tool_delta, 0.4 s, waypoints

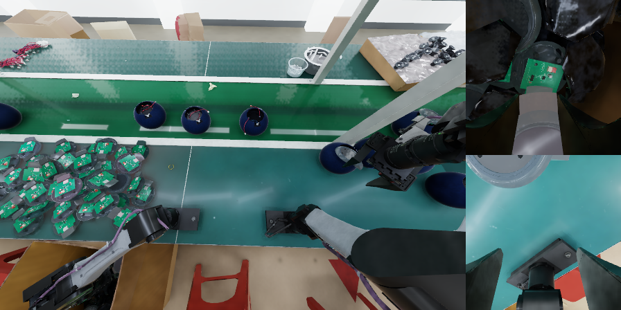R 387 386 104, 14 98 13, 69 0 -73, 76. L -663 912 -316, -38 90 -21, -64 -9 77, 38. Camera 1145, 0 92 39, 100 0 0

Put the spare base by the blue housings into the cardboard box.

R500499500500500499501 L470493521504496498462
